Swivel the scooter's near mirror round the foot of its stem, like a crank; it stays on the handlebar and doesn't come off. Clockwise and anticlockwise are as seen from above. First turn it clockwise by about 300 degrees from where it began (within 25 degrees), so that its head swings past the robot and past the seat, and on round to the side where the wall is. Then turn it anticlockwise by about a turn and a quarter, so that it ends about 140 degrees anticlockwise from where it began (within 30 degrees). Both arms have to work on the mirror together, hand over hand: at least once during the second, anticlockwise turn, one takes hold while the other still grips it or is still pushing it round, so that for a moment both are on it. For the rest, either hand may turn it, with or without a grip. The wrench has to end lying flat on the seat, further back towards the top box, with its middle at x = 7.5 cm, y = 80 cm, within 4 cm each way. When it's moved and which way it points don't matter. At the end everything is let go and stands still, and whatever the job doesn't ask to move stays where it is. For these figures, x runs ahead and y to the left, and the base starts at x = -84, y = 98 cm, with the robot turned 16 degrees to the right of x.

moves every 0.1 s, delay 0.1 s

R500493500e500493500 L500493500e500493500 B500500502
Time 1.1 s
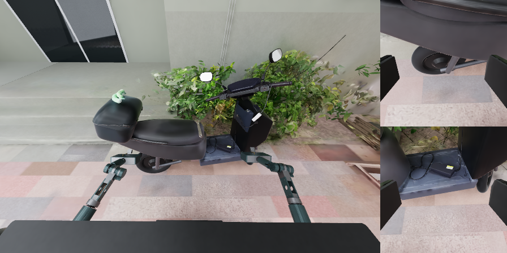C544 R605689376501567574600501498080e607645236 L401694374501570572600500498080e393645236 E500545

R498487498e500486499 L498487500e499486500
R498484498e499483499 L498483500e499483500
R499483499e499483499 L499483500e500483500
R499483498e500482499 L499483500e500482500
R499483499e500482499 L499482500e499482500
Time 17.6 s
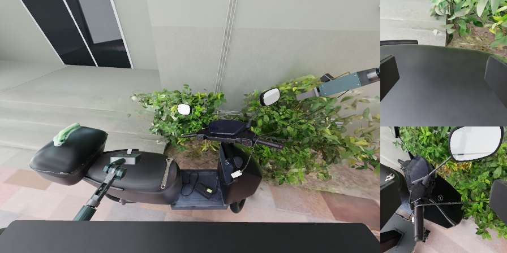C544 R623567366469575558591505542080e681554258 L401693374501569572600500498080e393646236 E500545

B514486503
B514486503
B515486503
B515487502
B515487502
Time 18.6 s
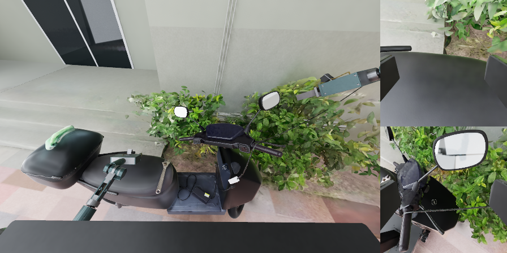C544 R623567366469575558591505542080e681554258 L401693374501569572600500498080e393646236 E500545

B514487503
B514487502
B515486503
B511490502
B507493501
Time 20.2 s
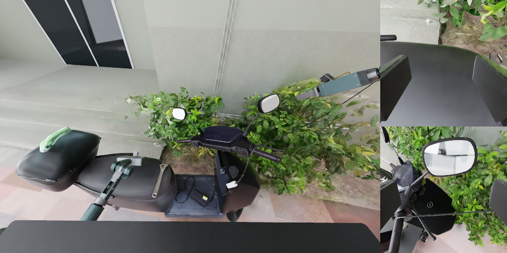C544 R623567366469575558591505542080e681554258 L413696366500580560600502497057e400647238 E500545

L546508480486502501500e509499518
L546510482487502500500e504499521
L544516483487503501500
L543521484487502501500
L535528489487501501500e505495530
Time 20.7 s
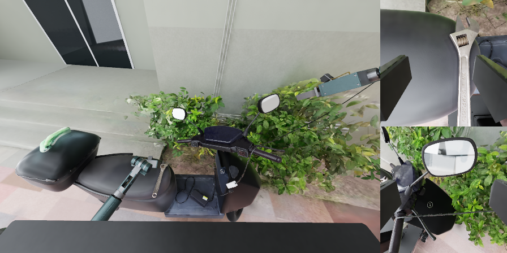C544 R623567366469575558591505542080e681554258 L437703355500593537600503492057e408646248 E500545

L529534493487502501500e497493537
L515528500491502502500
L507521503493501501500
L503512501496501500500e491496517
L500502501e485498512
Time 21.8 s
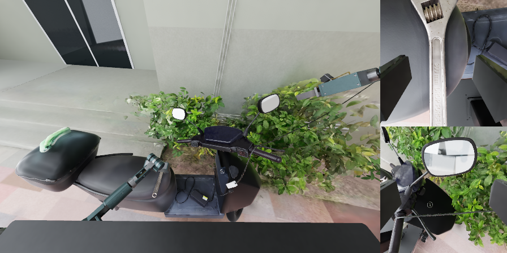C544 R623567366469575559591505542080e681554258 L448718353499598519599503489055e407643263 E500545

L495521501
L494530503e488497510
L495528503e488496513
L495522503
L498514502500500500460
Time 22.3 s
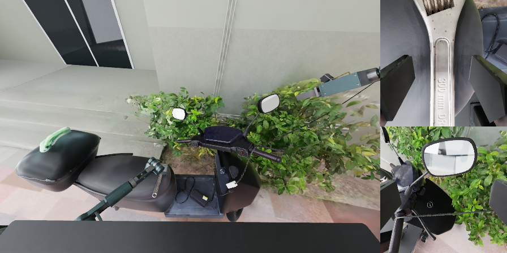C544 R623567366469575559591505542080e681554258 L445730354498598519599504490051e404642267 E500545

L499507501500500500460
L501502501500500500471
L500500500500500500478e496499504
L500500500500500500478e496499503
L499500500500500500478
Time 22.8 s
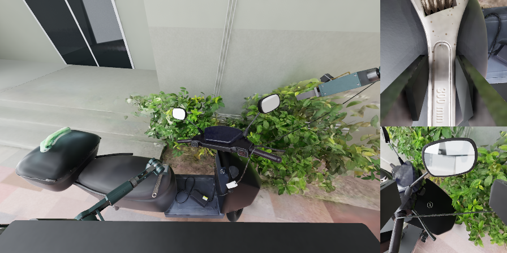C544 R623567366469575559591505542080e681554258 L446732355499598520599503490023e404641269 E500545

L500499500
L500498500
L500491500
L500484500
L500483500e491499502
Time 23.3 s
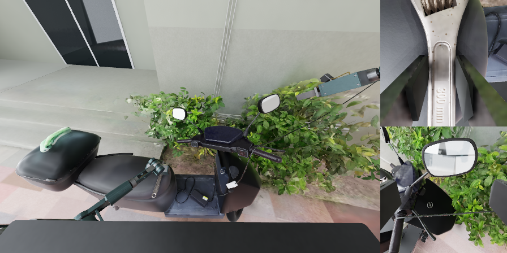C544 R623567366469575559591505542080e681554258 L445731354498598518599503490023e403641268 E500545

L501482501e490498504
L500489501
L500496502
hold
hold
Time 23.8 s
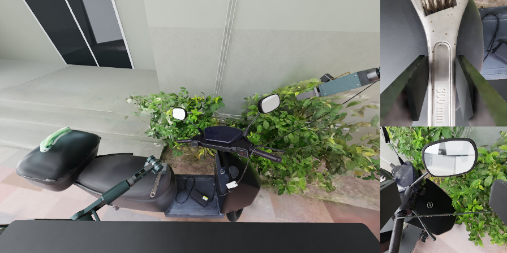C544 R623567366469575558591505542080e681554258 L445726354498598518599504490023e400641269 E500545

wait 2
R499500501 L493498501
R499500502 L486497501
R495501512496502496500 L474496503
R490503522493503493500 L462495504
R482504534490503490500 L456495504
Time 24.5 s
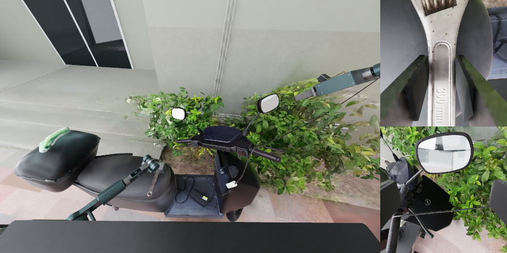C544 R623569369474579555592503539080e677554266 L438724355499598518599503489023e395641268 E500545

R478507542487504486500 L452496504
R473508545487503486500 L452500505
R475510545487503486500 L454503504
R478513544487504486500 L463508503
R479515544486504486500 L471512503
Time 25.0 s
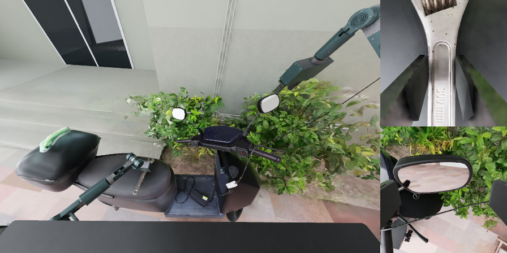C544 R615574391499593536594489532080e652548300 L414724357499598519599503490023e382640266 E500545

R483520539490503488500 L485511501
R487523532495502489500 L495509500
R493529521497501493500 L499505500500501500528
R497532509 L499501500500501500528
R502528502499500499500 L500500500500500500516
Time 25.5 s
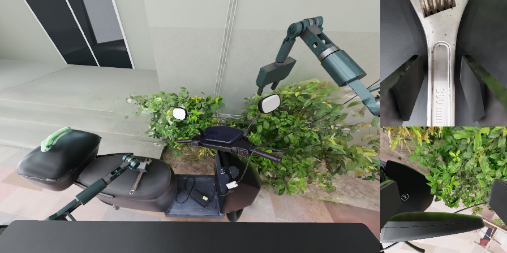C544 R609587408518596523592476530080e625543316 L409728358499598519599503489042e380639266 E500545

R504525497498501499500
R503516497
R502508498
R501503499
hold
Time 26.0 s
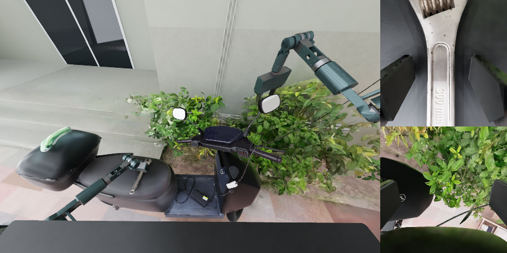C544 R611596408519596521592475530080e627548316 L409728358499598519599503489050e380639266 E500545

hold
hold
R502499497498500500500 L500495498
R504499494497500500500 L500490498
R507493484496502500500 L501478500500502499500
R511487475495504500500 L501469500501503498500
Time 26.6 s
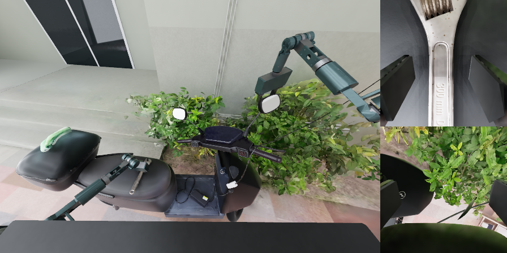C544 R612596405519597517593477529080e628548315 L409725358499598519599503488050e378639265 E500545

R512480465495505500500 L503459506502505494500
R509476458495506500500 L505454510503507492500
R503477453495507500500 L506453514503507492512
R498478449495507500500 L508453518503508491512
R487481451495507500500 L511452522504508491500
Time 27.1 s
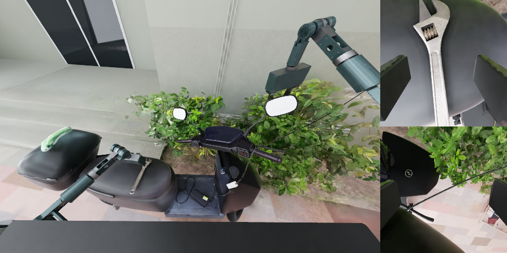C544 R614585383519598505596480520080e637545311 L412703362514597522597491477060e371636266 E500545

R478484452494507500500 L513453522504508491500
R468489459494507500500 L516455522503508491500
R461493465495507500500 L518456521503508491500
R454498473498505500500 L521457521504508491500
R449502478500503499500 L523456520504508490500
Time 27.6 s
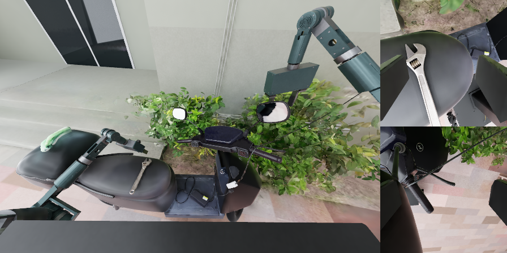C544 R598579361519598492598481507080e636546312 L420679372534591523589476462062e369630276 E500545

R447508487503502499500 L525456518503508491500
R448512496506501499500 L527458516503508491500
R450516505506501499500 L529459515504508491500e514492520
R452519511505501499500 L530460513503508491500e515492520
R456523519506501499500 L535460511503508490500
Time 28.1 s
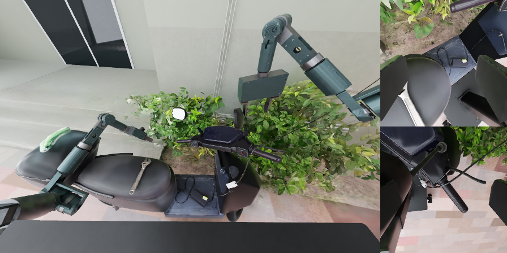C544 R571584358521598499598479502080e621549318 L434656380553582521577464447062e373624287 E500545

R462525525506501499500 L534461509504508491500
R470527530507500499500 L535462506503508491500
R477528535508500500500 L537462506503508490500
R488528539509500501500 L538463504503508490500
R495528542510500502500 L539464502503508491500
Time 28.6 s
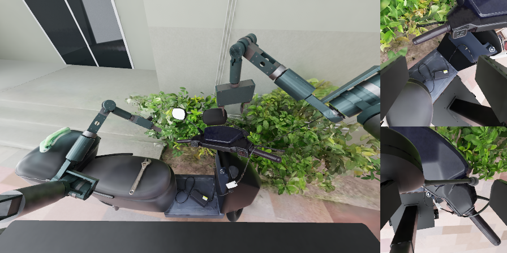C544 R554598375521597513598479497080e607553321 L454636383570570516560454434062e381619297 E500545

R506525542510500501500 L540465501504509491500
R513522540510500501500 L540467499503508491500
R522520539511500502500 L541467498503508490500
R530517537510500502500 L542467497503509490500
R537512533510501501500 L542468495503508491500
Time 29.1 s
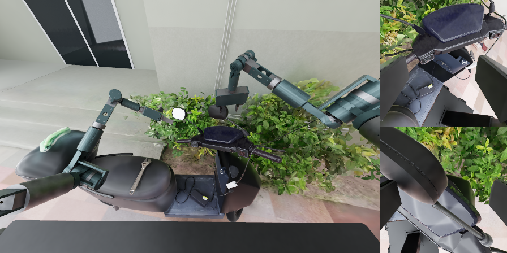C544 R559610398517593533598484494080e611559320 L475618383583555507540449424062e391614304 E500545

R541509529511501501500 L543468494503508491500
R543503521510500502500 L542471493503508490500
R548500516510501501500 L543470492503508490500
R544497510509501501500 L539474492503508492500
R536495504507501501500 L535477493503507493500
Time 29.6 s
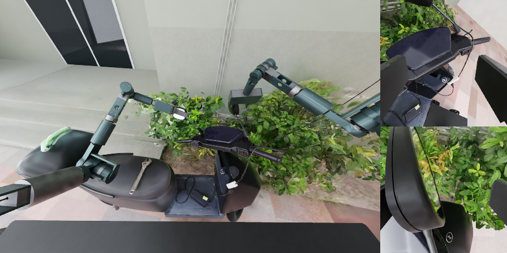C544 R580612411515585551599488491080e629563315 L497602379592540496519448416062e403609309 E500545

R527496501505501501500 L524485495501504495500
R515497499 L512493497500502498500e494493505
R508499500 L504497499e487494505
R503500500
hold
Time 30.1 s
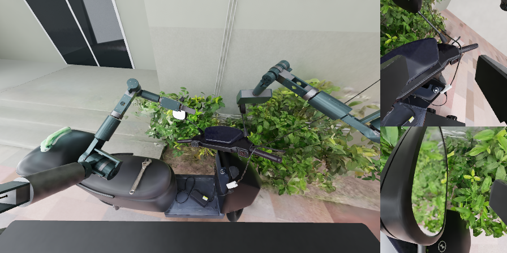C544 R590610411514582556599490490080e639563311 L506597377594534492511449415062e406605311 E500545

hold
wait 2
R497502495501500499500
R493505490
R487511480501499500500
R482514472
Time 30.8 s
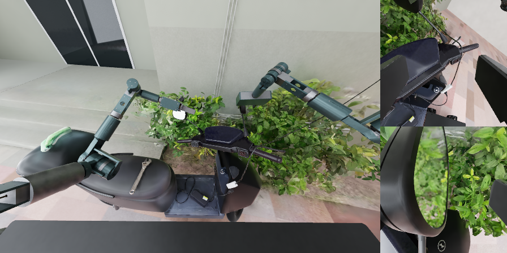C544 R588612408515581557599489489080e640564310 L505597377594534492511449415062e406605311 E500545

R487518468501500499472
R491520467501500499472
R495519470500500500460
R497516476500500500460
R499510485500500500466
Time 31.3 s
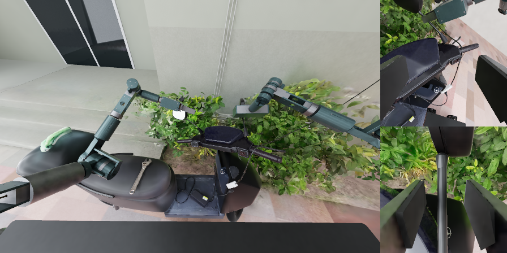C544 R583621392516580558599488489027e644568307 L505597377594534492511449415062e405605311 E500545

R499505493500499500479
R500501497500500500492
R500500499499500500492
R498501500499498500492
R497501499499496500492
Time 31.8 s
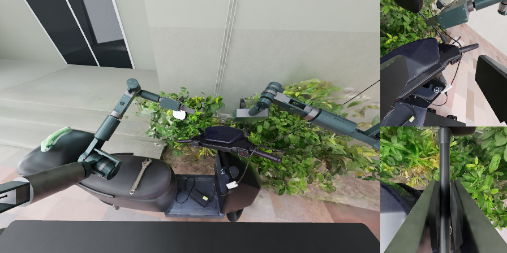C544 R582623390516580558599489489008e646569306 L505597377594534492511449415062e406605311 E500545

R493502499498489501492
R489503499497483501492
R487503498497478501492
R486503497497476502492
R487502495497476503493
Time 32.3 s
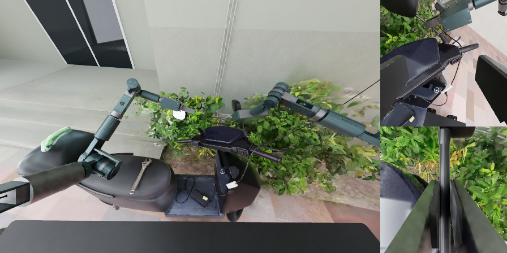C544 R577624390497583556599493515008e650569302 L505597377594534492511449415062e405605311 E500545

R486501493497475504493
R487499492498475504493
R488499491498475503493
R490499490500476501493
R490497489501477501493
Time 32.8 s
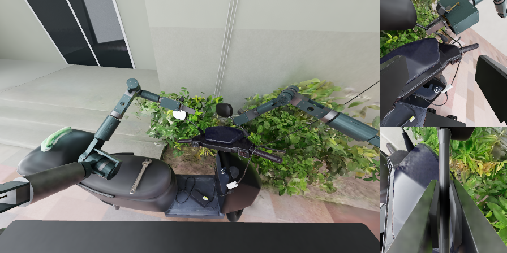C544 R568624386467583544582502557007e656571297 L505597377594534492511449415062e405605311 E500545

R491496488501476500493
R492496487501476500493
R494495486501476500493
R494494486500476500493
R496493486500477500492
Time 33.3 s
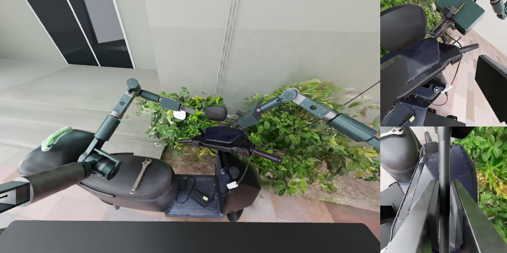C544 R563622379450583526551504586008e656573297 L505597377594534492511449415062e405605311 E500545

R498493486501477501492
R500493487501478501492
R502494489501482500492
R501496492502487499492
R501497495502491499492
